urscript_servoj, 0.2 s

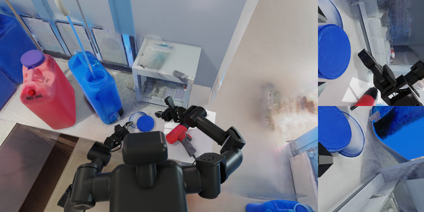R joints -38 -45 56 -96 -63 33 13, 499 -67 46, 39 73 -56, 75 -60 -27, 0. L joints 10 29 -19 -107 15 6 -31, 413 70 40, 56 -80 -23, -82 -57 0, 87. Camera -125 -37 1185, 52 -4 -85, -8 -100 0
servoj([-0.6611, -0.7875, 0.9731, -1.6798, -1.0940, 0.5737, 0.2250]) # right
rq_move(255) # right
servoj([0.1754, 0.5005, -0.3307, -1.8602, 0.2598, 0.1102, -0.5335]) # left
rq_move(46) # left

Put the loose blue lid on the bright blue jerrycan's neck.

servoj([-0.6569, -0.7843, 0.9723, -1.6788, -1.0898, 0.5756, 0.2254]) # right
servoj([0.1715, 0.4973, -0.3341, -1.8551, 0.2584, 0.1084, -0.5328]) # left
rq_move(44) # left
